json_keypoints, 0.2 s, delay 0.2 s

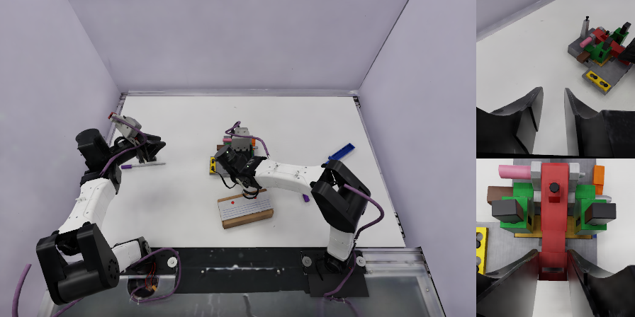R 344 0 81, 81 -1 -58, 1 -100 3, 30. L 342 262 208, 69 -70 -15, -71 -70 0, 28. Camera -109 13 853, 51 -1 -86, -1 -100 1
{"right": {"points": [245.8, 1.4, 151.0, 343.3, 25.4, 80.6, 343.8, -24.6, 82.1]}, "left": {"points": [259.0, 346.2, 225.5, 325.3, 244.8, 208.1, 359.4, 278.5, 208.0]}}

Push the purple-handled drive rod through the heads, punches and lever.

{"right": {"points": [248.1, -1.8, 158.9, 342.7, 9.2, 85.2, 343.0, -10.8, 85.3]}, "left": {"points": [259.0, 346.1, 225.4, 325.0, 244.5, 208.1, 359.5, 278.4, 208.1]}}
